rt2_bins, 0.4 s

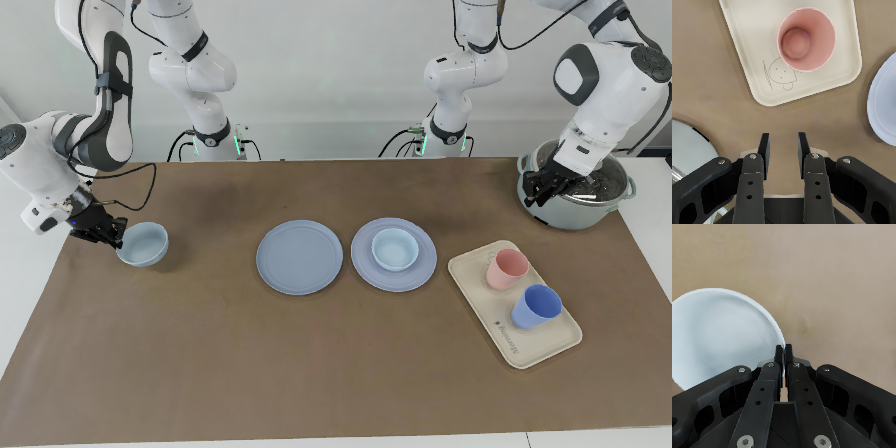R 518 -536 95, -1 9 -100, 7 -99 -9, 5. L 505 450 219, 0 -9 -100, 7 -99 9, 27. Camera 1024 -25 892, -57 3 -82, 3 100 1

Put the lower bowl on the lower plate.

0 128 149 128 128 128 128 254 128 128 128 128 128 128 173
